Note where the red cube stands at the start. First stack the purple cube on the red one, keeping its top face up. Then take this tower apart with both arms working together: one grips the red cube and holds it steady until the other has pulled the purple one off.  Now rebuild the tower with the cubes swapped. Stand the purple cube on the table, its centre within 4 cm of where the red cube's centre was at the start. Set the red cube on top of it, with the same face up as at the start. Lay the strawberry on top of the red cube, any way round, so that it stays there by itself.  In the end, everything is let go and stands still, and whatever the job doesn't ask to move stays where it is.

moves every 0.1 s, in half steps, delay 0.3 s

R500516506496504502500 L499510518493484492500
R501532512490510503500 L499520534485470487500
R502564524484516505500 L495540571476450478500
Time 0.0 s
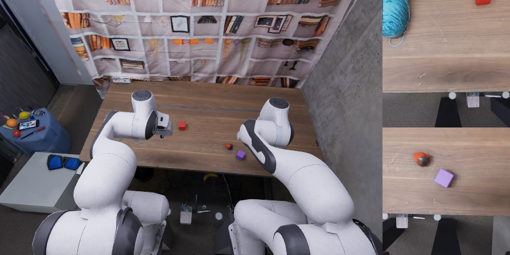C556 R581711368500600497600500495079e575624255 L458709377499600502600501491079e449624262

R503594538479522508500 L492560603466438470500
R502616550475526510500 L490578627459430467500
R502626556473526510500 L489590643455428465500
R503628560471528510500 L489594649455428465500
R503626560471528510500 L491594649455428467500
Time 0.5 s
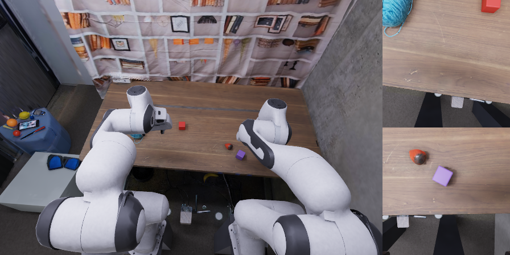C556 R581715369500600494600500491078e575622259 L459711382508600498599492509078e450622269

R505624562471528510500 L491588645455428467500
R505622562473528510500 L493582641455428467500
R505620562473528510500 L492578639457428467500
R505620562475528510500 L492576637459428465500
R505610560475528508500 L496580633459428465500
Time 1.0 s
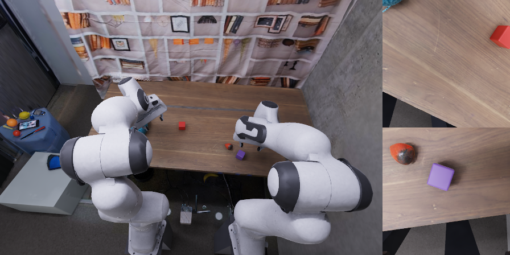C556 R582738378492597478597502476078e577618292 L457726407537591485578478559078e450620311

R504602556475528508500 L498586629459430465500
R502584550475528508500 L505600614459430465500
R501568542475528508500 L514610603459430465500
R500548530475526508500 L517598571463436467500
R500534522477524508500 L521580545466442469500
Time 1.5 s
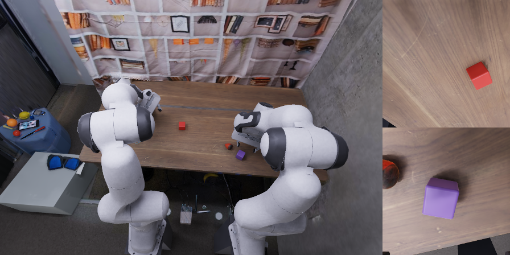C556 R582756386484593467592502461078e579624318 L457739429562577489538483591078e447630338

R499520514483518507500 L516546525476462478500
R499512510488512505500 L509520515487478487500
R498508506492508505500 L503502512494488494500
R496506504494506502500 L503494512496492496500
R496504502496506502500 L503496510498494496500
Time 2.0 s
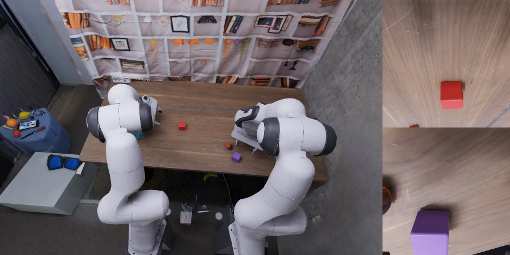C556 R582764390477588458587500451078e581630331 L459755439577564499502498600078e444642353

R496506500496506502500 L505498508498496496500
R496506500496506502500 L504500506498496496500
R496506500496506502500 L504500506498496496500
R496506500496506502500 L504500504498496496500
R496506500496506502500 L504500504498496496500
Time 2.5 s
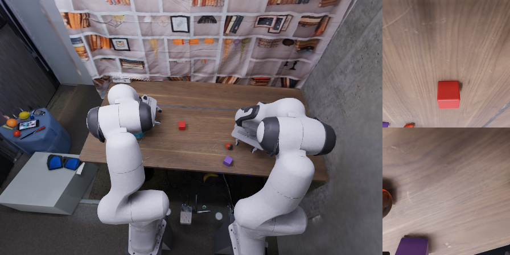C556 R583764391476588458587500450078e582631332 L459754440577564500500499600078e444642353

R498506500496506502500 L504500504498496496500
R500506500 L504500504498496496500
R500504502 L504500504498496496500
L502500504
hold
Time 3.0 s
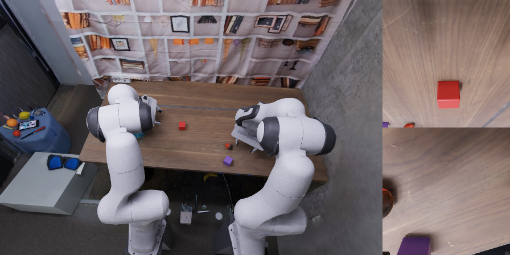C556 R582764391475587458586500449078e582631332 L459754440577564500500499600078e444642353

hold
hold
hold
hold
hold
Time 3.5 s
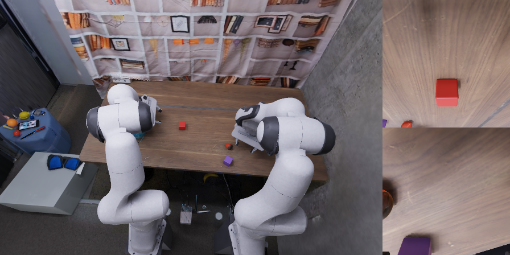C556 R582764391474587458585500448078e582631332 L459754440578563501499500600078e444642353

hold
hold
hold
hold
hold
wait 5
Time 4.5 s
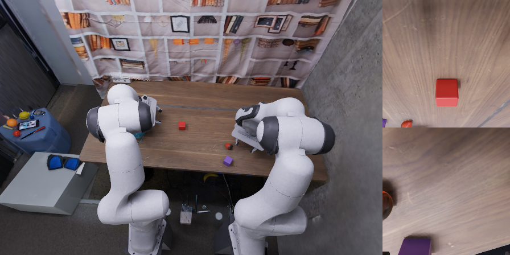C556 R582764391474587457585500447078e582631333 L459754440578562501498500600078e443643353

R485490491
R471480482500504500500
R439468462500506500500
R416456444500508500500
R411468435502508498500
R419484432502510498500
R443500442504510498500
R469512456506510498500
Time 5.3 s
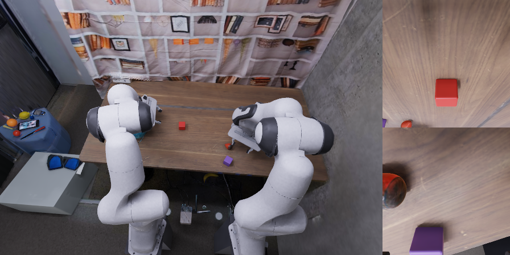C556 R574762389471585457583500445078e580630331 L459754440578562501498500600078e443643353

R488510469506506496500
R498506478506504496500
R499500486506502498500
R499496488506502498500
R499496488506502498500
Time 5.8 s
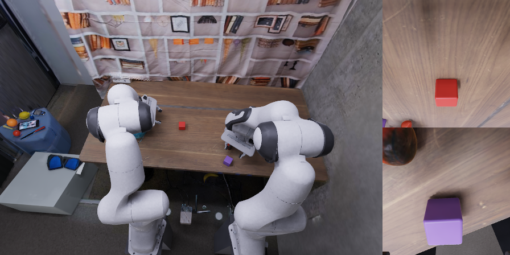C556 R565763382469585457581499441078e577628327 L459754440578562501498500600078e443643353

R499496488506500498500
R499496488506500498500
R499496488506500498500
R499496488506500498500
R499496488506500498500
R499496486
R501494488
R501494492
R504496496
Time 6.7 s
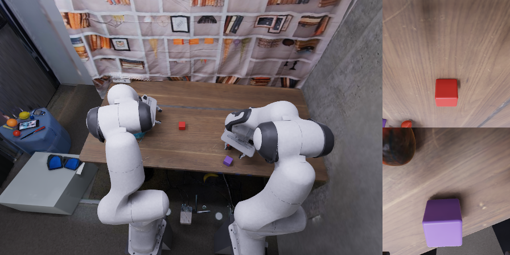C556 R565763382470586458581499441078e577627326 L459754440578562501498500600078e443643353

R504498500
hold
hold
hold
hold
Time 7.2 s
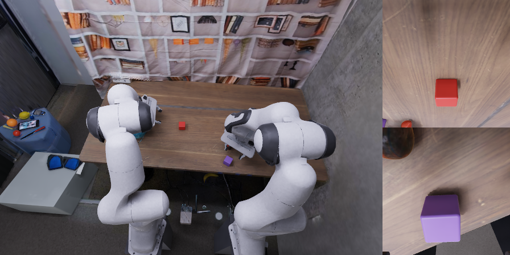C556 R564762381470586459581500441078e577626324 L459754440578562501498500600078e443643353

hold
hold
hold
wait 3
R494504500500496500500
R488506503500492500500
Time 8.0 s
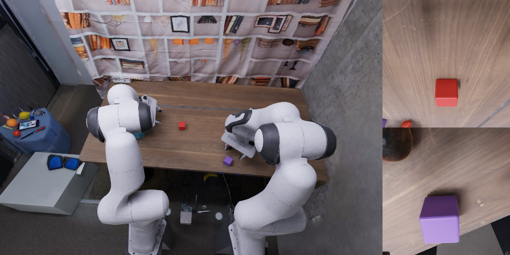C556 R565762381470586460580500440078e577626324 L459754440578562501498500600078e443643353

R486512501500490500500
R486516499500486500500
R490538495500488498500
R491558489500490498500
R491576485498492498500
R489586483498492500500
R489582485498492502500
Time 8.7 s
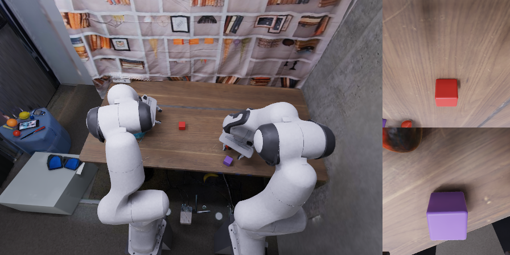C556 R562763380471587460582500442078e576627325 L459754440578562501498500600078e443643353

R487576489498492502500
R487560493498494504500
R488548497498494504500
R490532501500496504500
R490522505500496504500
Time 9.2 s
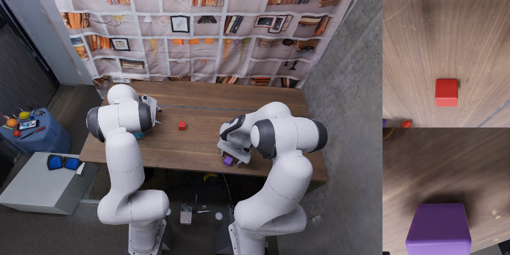C556 R561775376473587459583498444078e576631332 L459754440578562501498500600078e443643353

R492516507500496504500
R492514507500494504500
R492514507500494504460
R492514507500494504460
R492514507500496504470
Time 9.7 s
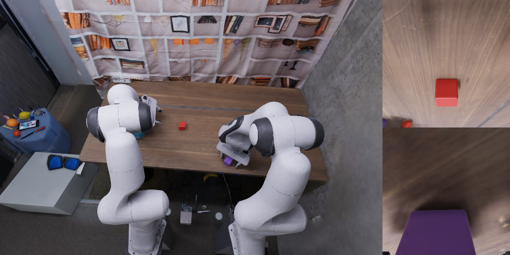C556 R561778375473587458583498444078e576633334 L459754440578562501498500600078e443643353

R492514507500496504492
R494514506500496502493
R494514506500496502493
R496514506500496502493
R495496508
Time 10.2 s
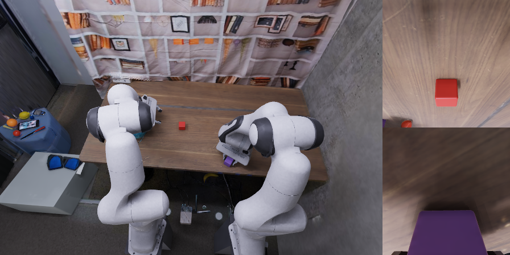C556 R560778375473587458583499444041e576632333 L459754440578562501498500600078e443643353

R493478511
R480428522500506502490
R467376535500516502490
R433366565498530502490
R405374591500538502490
R378418611498542500490
R365462623496542500490
R359494627494542502490
R360514635492544503490
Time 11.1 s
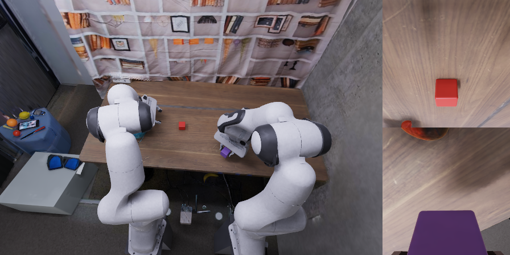C556 R554763383468587463576501435041e574627325 L459754440578562501498500600078e443643353

R362526643494544502490
R363528647494546502490
R361526649494546502490 L512508499
R361522649494546502490 L522514500
R364522645496544502490 L544530501
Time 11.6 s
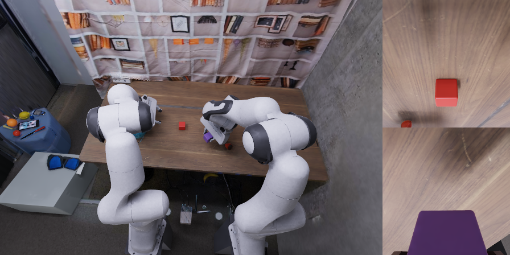C556 R529755403459587474555501417041e569630330 L459754440578562501498500600078e443643353

R368526642496544502490 L562542503
R387538623496546502490 L575556506
R406550607498546502490 L579564510
R438554579498542500490 L563558511
R462550557498538500490 L545548511
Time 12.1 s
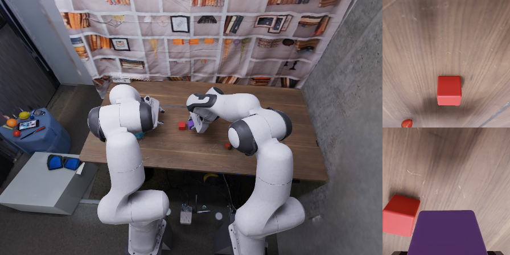C556 R502756429452587487527501404041e560643344 L465756439579561500499501600078e445643354

R481534540498526500490 L523530512
R492518529498514500490 L507518514
R496508522498506500490 L501510516
R498502520 L499510516
R497504518 L499510516
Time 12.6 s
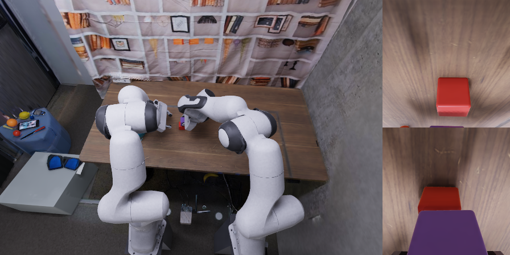C556 R492764438450586498504500400041e554653350 L475764439579562499500502600078e448646357

R497506516 L499510516
R497506514 L499510516
R497506514 L499510516
R495506514 L501508514
R495506514 L503508512
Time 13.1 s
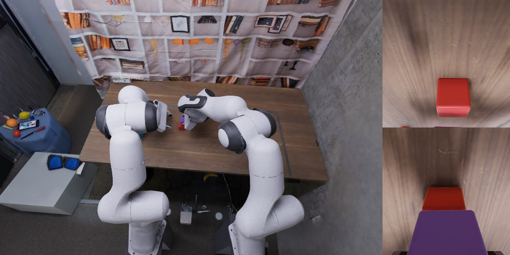C556 R492763439449586499503500400041e554653351 L475764439579562500499502600078e448646357

R495506514 L505506510
R495508514 L505504508
R497508514 L505504508
R495508512 L503504508
R497508508 L503504508
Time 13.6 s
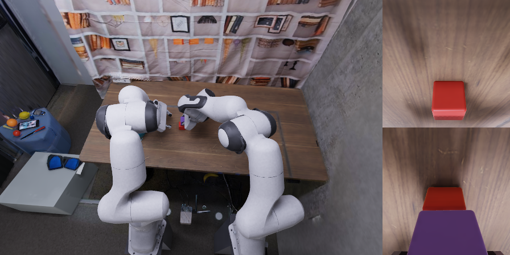C556 R492763439449586499502500400041e554653351 L474764440578562501498500600078e448647357

R495506508 L502504506
R497506508 L502502506
R497506508 L502502506
R497506508 L502502506
R497506508 L502502506
R495506508 L502502506
R494506506 L502502506
R496504504 L502504506
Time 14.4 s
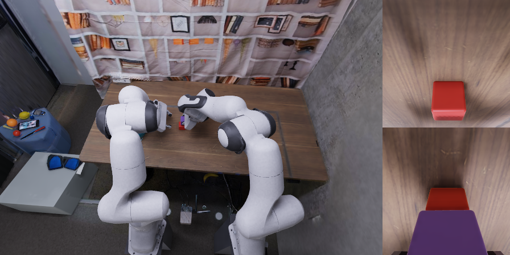C556 R492764440449586499502500400041e554653351 L475765440578562501498500600078e448647357

R498502502 L502502504
hold
hold
hold
hold
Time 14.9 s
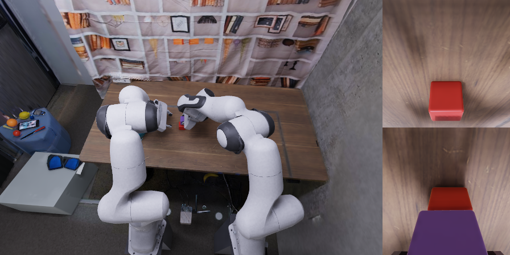C556 R492764441450586499502500400041e553654351 L475765441578562501499500600078e448647358

hold
hold
hold
R490502499
R482502497
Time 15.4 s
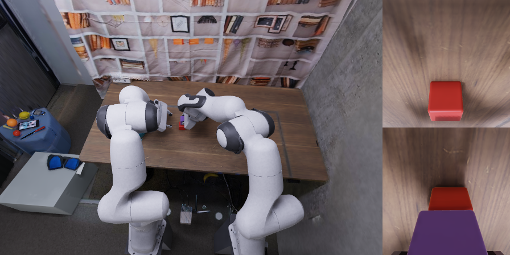C556 R492764441450586498502499400041e553654351 L475765441578562501499500600078e448647358

R480502496
R482502497
R490504499
R498504502
R502504504
R502502504
R502508502
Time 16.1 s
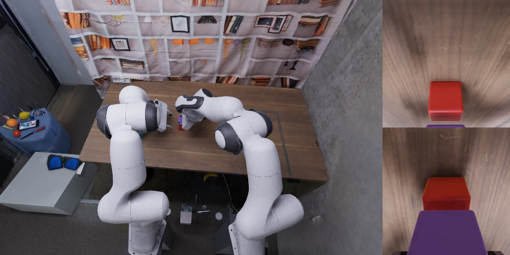C556 R488765440449586498502499400041e551655351 L475765441578562501499500600078e448647358

R502512502
R502518502
R500522504
R500524504 L512522497
R500526506 L524544494
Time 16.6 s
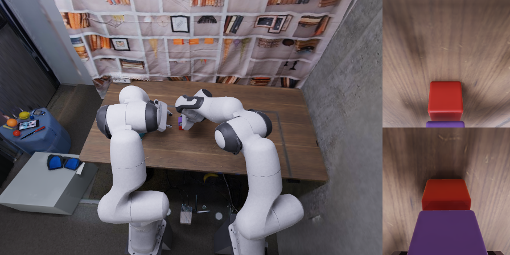C556 R488766440450586497502498400041e551656352 L475765441578562501499500600078e448647358

R500526504 L540556495
R500532502 L550564494
R502534502 L556562498
R502538502 L556556502
R502538502 L551548506
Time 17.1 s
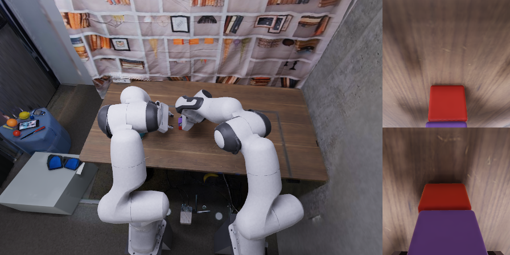C556 R488768440449586497502497400041e551657352 L478769440578562502497501600078e449649359

R502538502 L547542507
R502524502506500498526 L535534507
R502512502506500498526 L527528506
R502506502506500498521 L514518505
R502494502 L506512506
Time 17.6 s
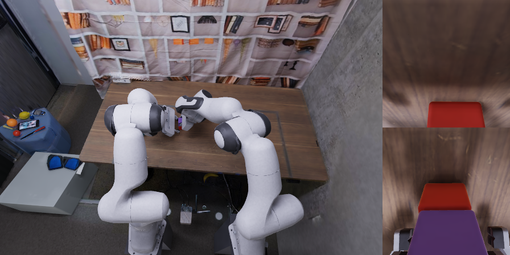C556 R488768440449586497501497400041e551657352 L487777440579562501497502600078e451654363

R502490502 L502508506
R504490502 L502508504
R504492500 L502508504
R504492500 L502508502
R504492500 L502508502
